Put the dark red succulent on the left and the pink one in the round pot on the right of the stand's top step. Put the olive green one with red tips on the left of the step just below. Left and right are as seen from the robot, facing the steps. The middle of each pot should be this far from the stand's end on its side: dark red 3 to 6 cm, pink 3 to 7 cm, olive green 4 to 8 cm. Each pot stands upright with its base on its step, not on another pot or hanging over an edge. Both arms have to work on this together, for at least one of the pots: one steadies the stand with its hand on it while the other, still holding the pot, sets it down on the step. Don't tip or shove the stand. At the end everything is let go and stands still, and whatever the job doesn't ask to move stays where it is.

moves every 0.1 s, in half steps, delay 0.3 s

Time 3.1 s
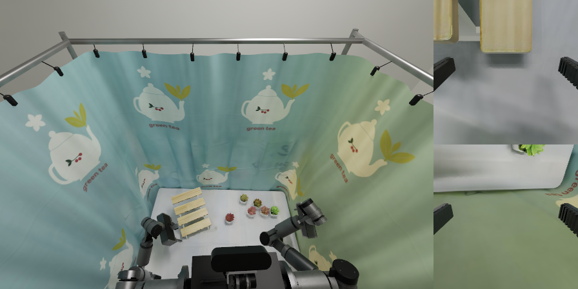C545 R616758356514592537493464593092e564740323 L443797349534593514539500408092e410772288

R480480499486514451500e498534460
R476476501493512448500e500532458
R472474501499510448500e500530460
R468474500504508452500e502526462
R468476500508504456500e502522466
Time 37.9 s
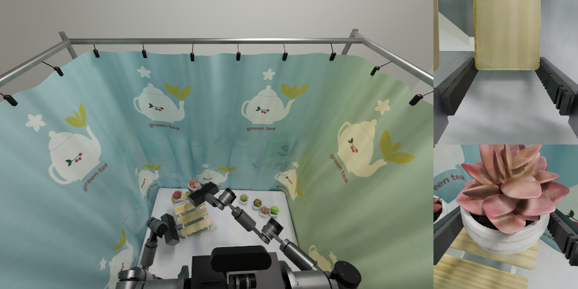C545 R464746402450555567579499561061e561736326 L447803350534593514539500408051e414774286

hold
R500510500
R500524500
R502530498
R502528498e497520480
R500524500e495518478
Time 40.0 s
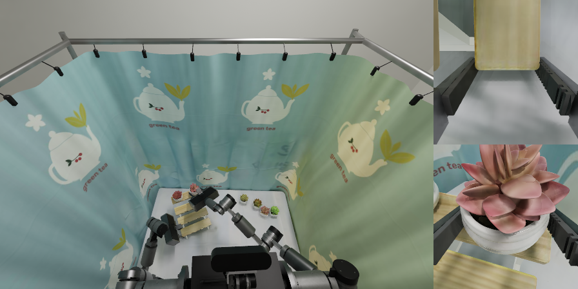C545 R463760402449554566579499562061e561744319 L447803350534593514539500408051e414774286

R500504500
R500504500
R500506500
R500506500
R500504500
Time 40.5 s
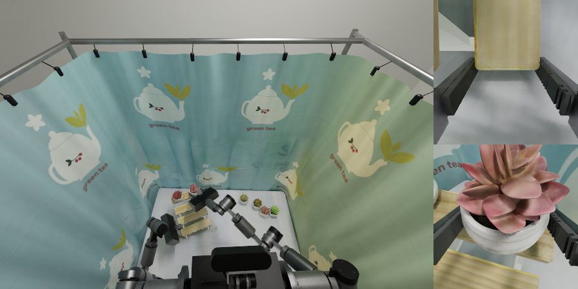C545 R463761402449554566579499562061e562744319 L447803350534593514539500408051e414774286

R500504500
R500504500
R500504500
R500506498
R500506500
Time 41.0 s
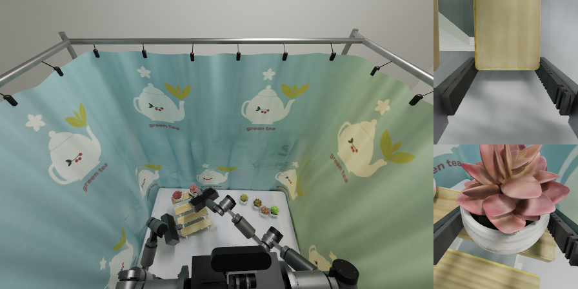C545 R463762402448554566579499562061e562745319 L447803350534593514539500408051e414774286

hold
hold
hold
hold
R500500500500500500519
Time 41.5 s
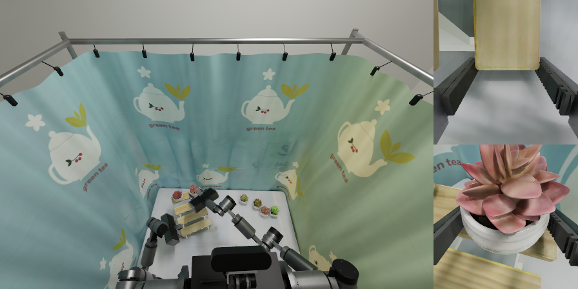C545 R463763402448554566579499562061e562745318 L447803350534593514539500408051e414774286

R500500500500500500519
R500500500500500500513
R500500500
hold
hold
hold
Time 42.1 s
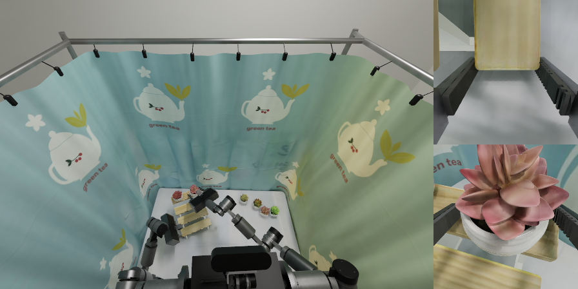C545 R463763402448554566579499562079e562745318 L447803350534593514539500408051e414774286

R506492490
R513486483
R515488481
R515488483
R515486483
R515486481
R515486481
R515486481
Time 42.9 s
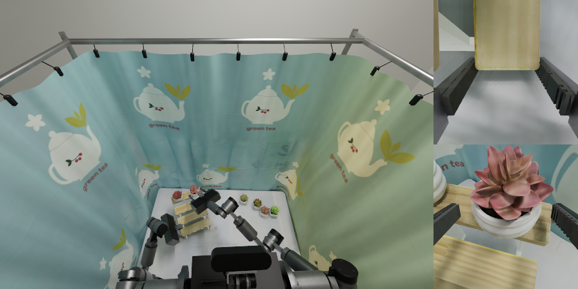C545 R466759398448554566579500562079e563748317 L447803350534593514539500408051e414774286

R511492489
R511490489
R513486483
R513486481e512504509
R515486481e513504511
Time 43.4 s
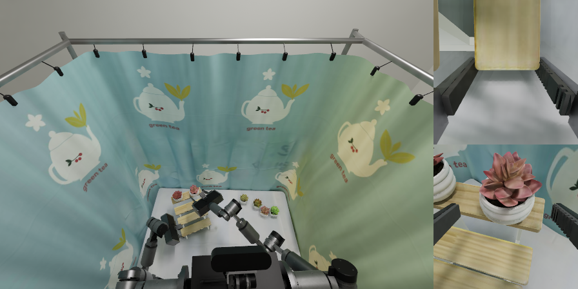C545 R470755393448554566579500562079e565750316 L447803350534593514539500408051e414774286

R517486483
R515486483
R515486481
R515486481
R511490489
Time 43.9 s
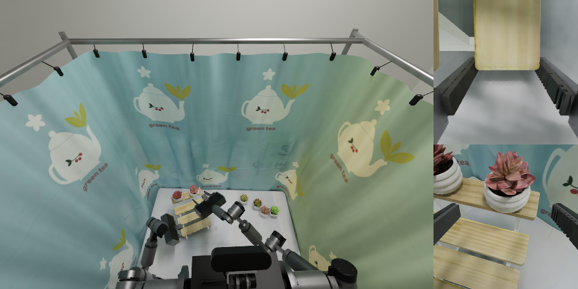C545 R473752388448554567579499562079e567751316 L447803350534593514539500408051e414774286

R504496496
hold
hold
hold
R502498502e500502498
